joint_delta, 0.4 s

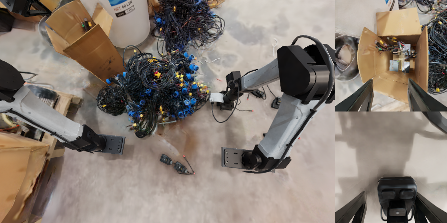R joints 7 136 55 -12 0 -82, 296 -286 17, -4 0 -100, 100 -1 -4, 62. L joints 25 116 133 -80 18 65, 435 472 465, 52 -10 -85, -61 -74 -29, 49. Camera 49 -2 738, 23 7 -97, 10 -99 -4

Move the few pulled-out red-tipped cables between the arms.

R509497493521504504501 L500500500500500500501
